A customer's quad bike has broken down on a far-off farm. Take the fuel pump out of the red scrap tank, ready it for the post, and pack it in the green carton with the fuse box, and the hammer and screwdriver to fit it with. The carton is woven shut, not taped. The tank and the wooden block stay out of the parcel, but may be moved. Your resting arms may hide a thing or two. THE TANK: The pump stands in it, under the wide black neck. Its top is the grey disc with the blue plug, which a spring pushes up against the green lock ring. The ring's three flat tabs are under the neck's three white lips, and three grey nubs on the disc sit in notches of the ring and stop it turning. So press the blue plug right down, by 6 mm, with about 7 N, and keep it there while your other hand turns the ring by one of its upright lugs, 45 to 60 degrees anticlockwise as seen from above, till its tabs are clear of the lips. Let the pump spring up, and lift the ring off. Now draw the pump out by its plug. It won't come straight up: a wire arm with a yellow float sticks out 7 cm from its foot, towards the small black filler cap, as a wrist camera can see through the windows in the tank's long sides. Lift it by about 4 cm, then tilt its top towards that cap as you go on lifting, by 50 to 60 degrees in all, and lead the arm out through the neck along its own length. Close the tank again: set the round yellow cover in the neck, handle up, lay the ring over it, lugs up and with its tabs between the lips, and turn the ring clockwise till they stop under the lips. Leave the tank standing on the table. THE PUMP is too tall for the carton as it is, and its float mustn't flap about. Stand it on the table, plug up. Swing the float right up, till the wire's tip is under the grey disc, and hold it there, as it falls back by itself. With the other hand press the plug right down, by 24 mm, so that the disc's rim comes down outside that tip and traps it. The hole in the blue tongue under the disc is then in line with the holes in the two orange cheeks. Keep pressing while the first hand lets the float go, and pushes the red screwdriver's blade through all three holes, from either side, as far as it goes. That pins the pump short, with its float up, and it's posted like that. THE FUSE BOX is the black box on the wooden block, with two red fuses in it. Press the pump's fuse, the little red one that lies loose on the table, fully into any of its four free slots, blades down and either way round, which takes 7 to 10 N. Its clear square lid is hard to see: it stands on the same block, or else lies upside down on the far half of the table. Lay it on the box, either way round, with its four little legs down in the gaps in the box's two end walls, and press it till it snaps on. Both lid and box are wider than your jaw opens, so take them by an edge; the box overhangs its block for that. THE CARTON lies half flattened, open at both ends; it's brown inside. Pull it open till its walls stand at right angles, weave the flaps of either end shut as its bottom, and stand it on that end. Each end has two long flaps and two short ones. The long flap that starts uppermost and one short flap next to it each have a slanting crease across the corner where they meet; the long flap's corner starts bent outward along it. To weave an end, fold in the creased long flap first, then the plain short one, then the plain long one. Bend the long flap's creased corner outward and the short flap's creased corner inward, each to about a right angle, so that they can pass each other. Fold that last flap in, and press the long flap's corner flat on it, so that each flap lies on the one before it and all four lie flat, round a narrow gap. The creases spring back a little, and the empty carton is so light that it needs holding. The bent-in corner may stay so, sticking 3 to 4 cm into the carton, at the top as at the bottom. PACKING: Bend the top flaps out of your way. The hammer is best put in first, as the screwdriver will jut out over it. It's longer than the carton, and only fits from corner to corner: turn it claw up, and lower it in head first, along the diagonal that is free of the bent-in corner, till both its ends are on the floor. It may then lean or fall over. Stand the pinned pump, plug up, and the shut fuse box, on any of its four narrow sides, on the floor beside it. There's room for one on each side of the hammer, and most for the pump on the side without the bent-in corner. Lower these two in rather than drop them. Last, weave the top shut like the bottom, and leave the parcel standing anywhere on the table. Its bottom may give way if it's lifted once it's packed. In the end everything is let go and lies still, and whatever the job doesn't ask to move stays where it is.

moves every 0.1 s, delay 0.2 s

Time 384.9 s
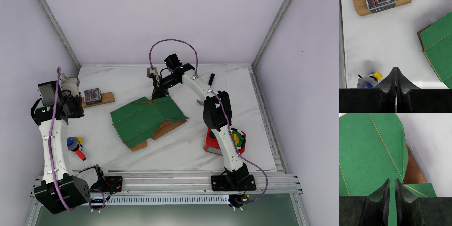C559 R478704394415551484489513599009 L404683363501570571600499499000

R540506453562505471516
R541531467563509474511
R539537477564512479505
R533537488560513486500
